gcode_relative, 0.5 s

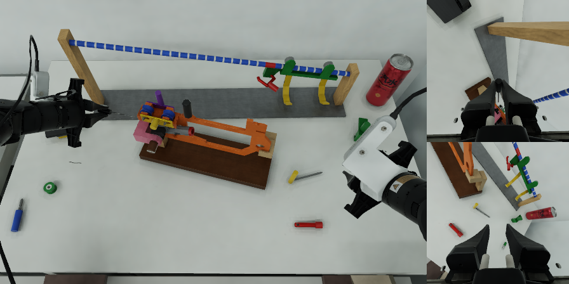R 246 -260 174, 66 10 -75, 62 -63 47, 30. L 418 265 117, 58 -43 -69, 70 -17 69, 11. Camera -4 -7 705, 50 2 -87, 1 -100 -1

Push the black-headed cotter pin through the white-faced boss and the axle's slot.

T1 G91 G1 X0.0 Y0.0 Z0.0 A0.0 B0.0 C0.0 S30.9
T2 G91 G1 X-2.2 Y-4.5 Z-2.2 A0.1 B0.1 C-0.6 S0.0
